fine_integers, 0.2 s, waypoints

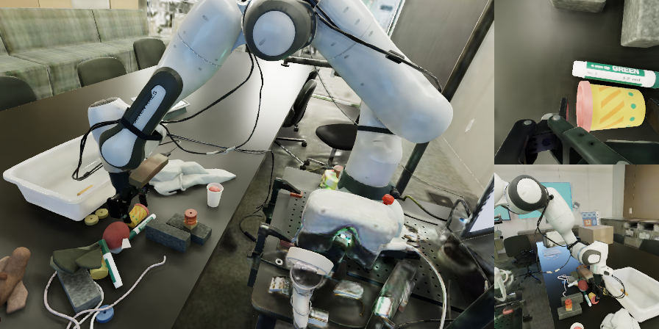R 592 130 32, -18 0 -98, 2 100 -1, 75. Camera 181 675 644, 16 -84 -52, -95 -28 16
59194,13001,3158,-286,-29610,72,7516

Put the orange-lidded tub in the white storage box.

59487,13037,2703,-349,-29698,-9,7538
